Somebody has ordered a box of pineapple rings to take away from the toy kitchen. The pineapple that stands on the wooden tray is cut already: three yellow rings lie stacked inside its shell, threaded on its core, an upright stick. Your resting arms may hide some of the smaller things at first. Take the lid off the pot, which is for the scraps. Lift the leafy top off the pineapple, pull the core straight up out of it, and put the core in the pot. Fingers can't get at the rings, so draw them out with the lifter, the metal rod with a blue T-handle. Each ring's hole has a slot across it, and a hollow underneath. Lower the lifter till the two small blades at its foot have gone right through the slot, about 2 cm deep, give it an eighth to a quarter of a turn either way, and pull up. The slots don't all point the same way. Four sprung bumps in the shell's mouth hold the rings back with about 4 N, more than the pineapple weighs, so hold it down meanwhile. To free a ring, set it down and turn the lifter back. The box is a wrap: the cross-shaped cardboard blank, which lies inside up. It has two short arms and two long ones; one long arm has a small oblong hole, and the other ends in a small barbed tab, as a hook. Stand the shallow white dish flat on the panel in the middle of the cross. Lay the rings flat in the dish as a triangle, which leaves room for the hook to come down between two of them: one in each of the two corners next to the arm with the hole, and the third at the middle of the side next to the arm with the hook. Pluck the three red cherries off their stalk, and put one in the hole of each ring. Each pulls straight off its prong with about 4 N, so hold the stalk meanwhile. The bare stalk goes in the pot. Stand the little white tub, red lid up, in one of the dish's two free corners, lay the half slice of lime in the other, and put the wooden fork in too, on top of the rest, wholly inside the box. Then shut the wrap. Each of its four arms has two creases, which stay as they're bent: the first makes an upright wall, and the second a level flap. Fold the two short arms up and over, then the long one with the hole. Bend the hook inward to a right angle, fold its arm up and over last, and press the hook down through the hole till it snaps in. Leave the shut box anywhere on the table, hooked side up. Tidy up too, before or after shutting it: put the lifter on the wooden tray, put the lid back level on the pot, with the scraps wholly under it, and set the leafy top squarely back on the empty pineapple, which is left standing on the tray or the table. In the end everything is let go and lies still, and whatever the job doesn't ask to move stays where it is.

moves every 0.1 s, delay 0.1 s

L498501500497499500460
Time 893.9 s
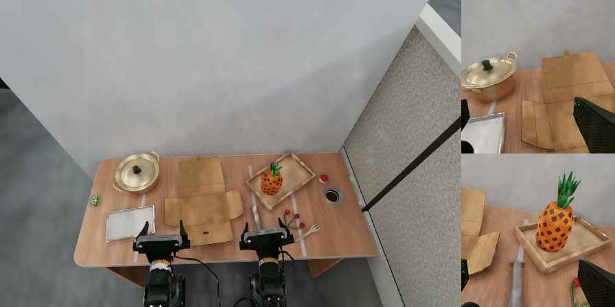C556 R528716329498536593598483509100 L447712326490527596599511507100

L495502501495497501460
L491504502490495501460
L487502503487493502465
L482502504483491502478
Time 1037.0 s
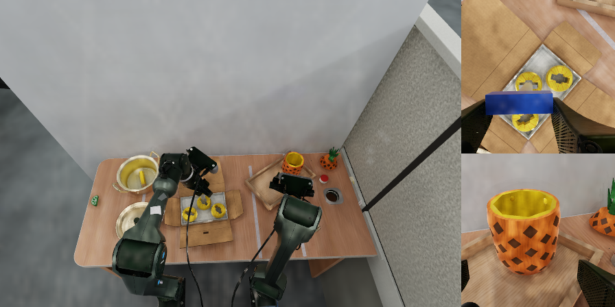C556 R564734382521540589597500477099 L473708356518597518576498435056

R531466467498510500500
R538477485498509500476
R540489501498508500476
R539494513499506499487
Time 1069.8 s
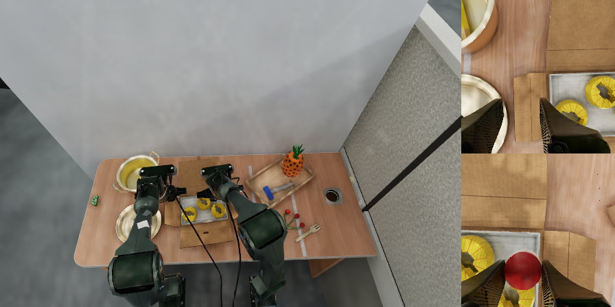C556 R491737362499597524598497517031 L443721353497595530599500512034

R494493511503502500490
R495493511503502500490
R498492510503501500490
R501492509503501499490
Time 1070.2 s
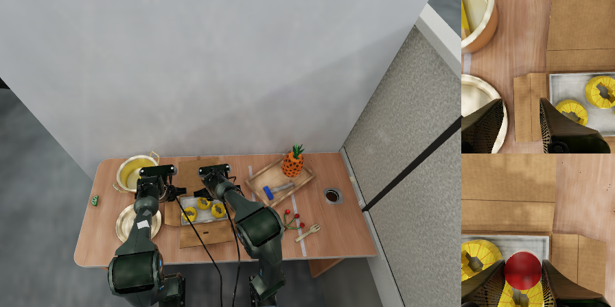C556 R488737363499597524599497516031 L443721353497595530599500512034

R502492509503501499490
R502492509
R502492509
R502493507
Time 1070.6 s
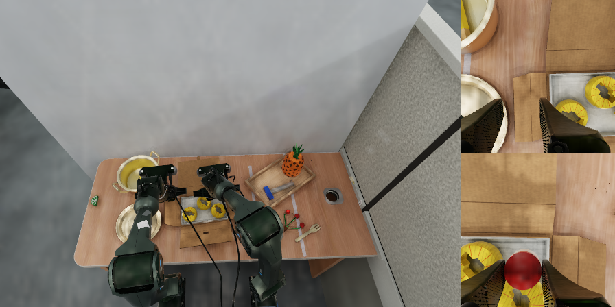C556 R488736364499597525599497516031 L443721353497595530599500512034

R501496505
R501498502
hold
hold
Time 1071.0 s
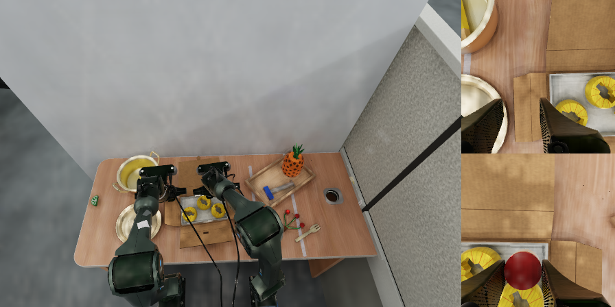C556 R488735365500596527599496515031 L443721353497595530599500512034

hold
R501508500
R501516500
R500518500
R500519500
R500516501
R499515501
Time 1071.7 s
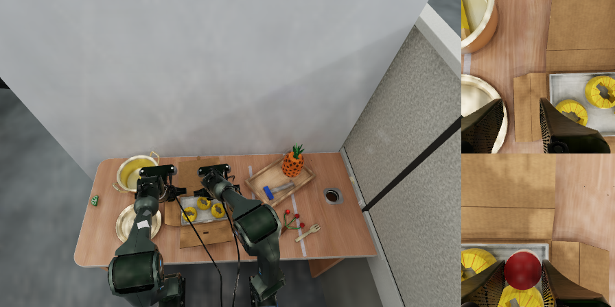C556 R489740365500596526599496515031 L443721353497595530599500512034

R499513500
R500510500
R500510499
R500511499
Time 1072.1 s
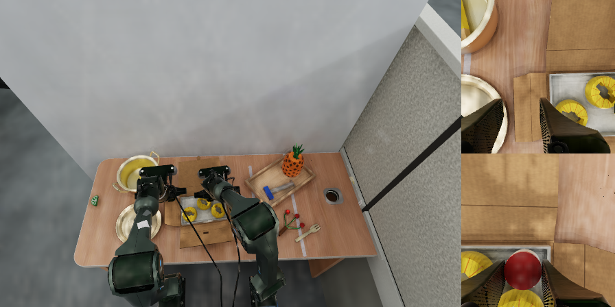C556 R489743365500596527599496515031 L443721353497595530599500512034

R500512499
R500510499
R499507500
R499505500
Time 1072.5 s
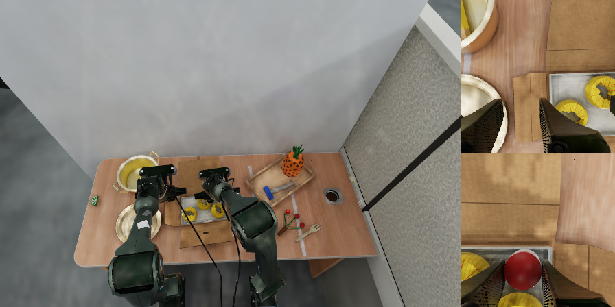C556 R489745365500596527599496515031 L443721353497595530599500512034

R499504500
R500503499
R499503500
R500503499
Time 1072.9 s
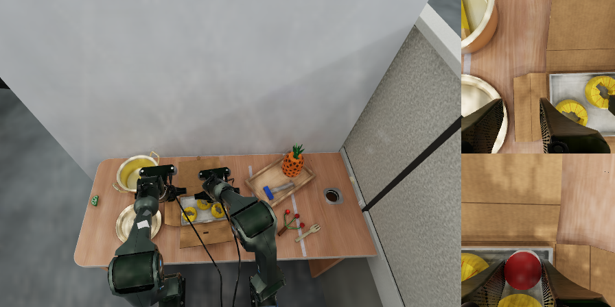C556 R489746365500596527599496515031 L443721353497595530599500512034

R500502499
hold
hold
hold
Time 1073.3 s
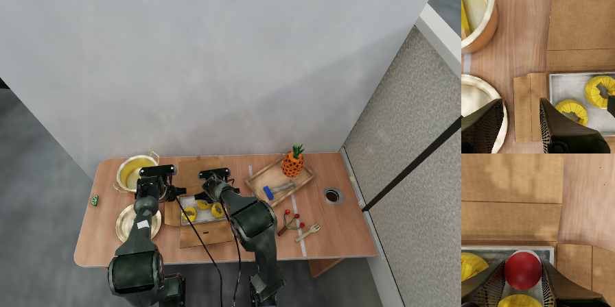C556 R488746365500596527599496515031 L443721353497595530599500512034

R500500500500500500514
R500500500500500500506
hold
hold
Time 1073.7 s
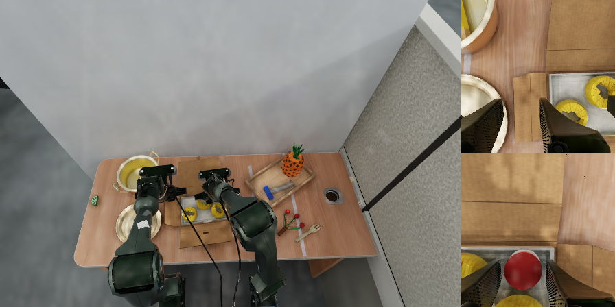C556 R488746365500596527599496515037 L443721353497595530599500512034

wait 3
R501487500
R501474499
R514470492501506500500
R524470487502511501500
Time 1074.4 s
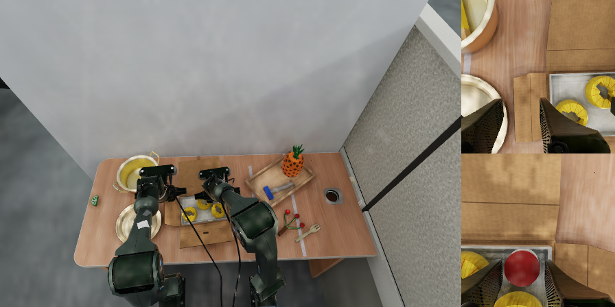C556 R490742364501596527599495515037 L443721353497595530599500512034

R524479486502512501500
R529489483502514500500
R534494480502515499500
R534496481502515499500
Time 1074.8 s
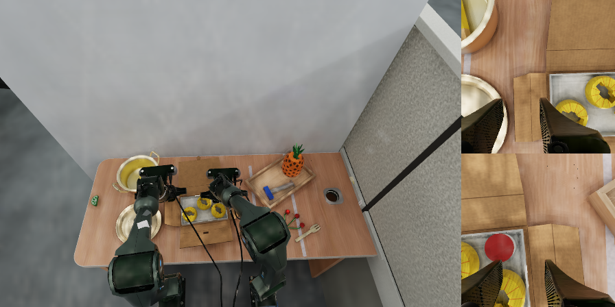C556 R499737359504596529600495499037 L443721353497595530599500512034

R535496482503516499500
R535495482504516500500
R532495484505515500500
R533496484505515500500
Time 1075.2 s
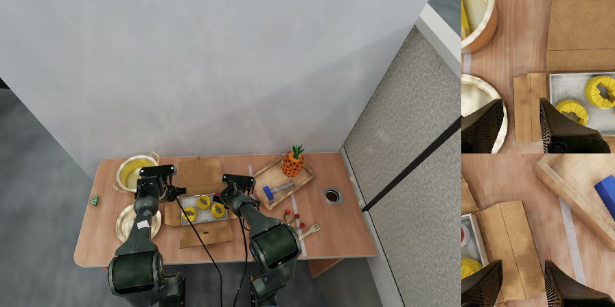C556 R511737352511595529598494481037 L443721353497595530599500512034

R535496483505516500500
R532496484504515500500
R533496483504515500500
R535496482505516500500
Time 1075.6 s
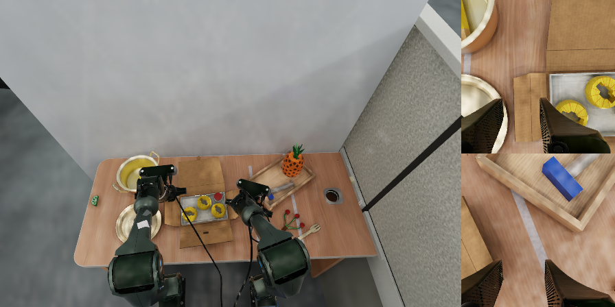C556 R521737347516594531594495466037 L443721353497595530599500512034

R532496484504515499500
R533497483504515499500
R535496482504516499500
R533497483504514499500
